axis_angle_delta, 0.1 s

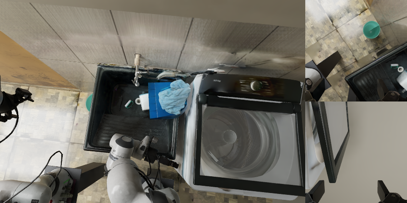R 187 -395 754, -26 -97 0, 0 0 100, 88. L 370 303 946, 0 0 -100, 85 -53 0, 88. Camera 282 -260 1749, 22 2 -98, 11 -99 0

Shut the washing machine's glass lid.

done
